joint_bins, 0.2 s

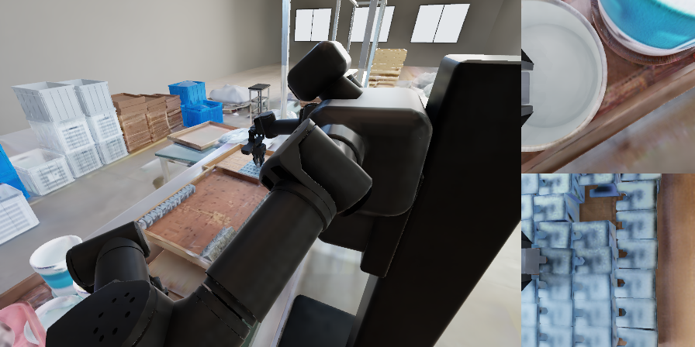R joints -46 -47 38 -42 39 -7 74, 475 -559 55, -2 -14 -99, 100 -10 -1, 21. L joints -42 65 -56 -103 73 74 7, 367 341 45, 9 -6 -99, -53 -85 0, 30. Camera -45 562 698, 36 -79 -50, -91 -41 0

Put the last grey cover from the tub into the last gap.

127 130 129 132 129 127 126 80 128 131 130 125 133 129 131 0
